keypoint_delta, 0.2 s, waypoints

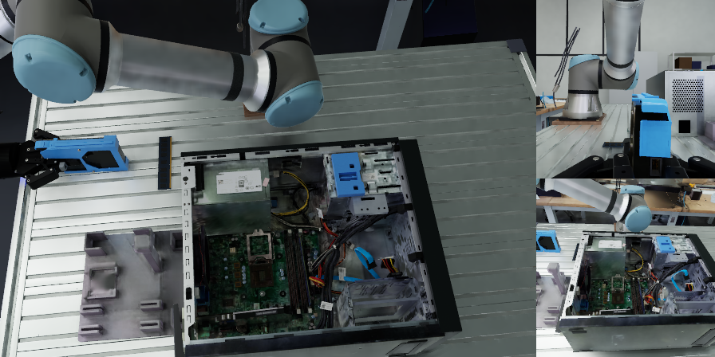R -401 916 532, 100 0 8, 8 0 -100, 25. Camera 974, 0 89 46, 100 0 0

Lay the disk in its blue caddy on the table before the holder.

R499503500501502485499501515
